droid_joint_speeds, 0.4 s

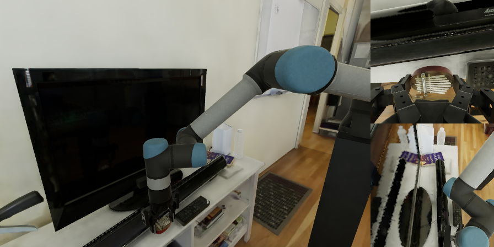R joints -131 -11 53 -129 -87 53, 409 702 353, -7 0 -100, -6 -100 1, 65. Camera -6 985 868, 70 -66 -29, -69 -73 0

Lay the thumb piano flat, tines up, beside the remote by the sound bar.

[0.01, 0.03, -0.03, 0.00, 0.00, 0.01, 0.70]
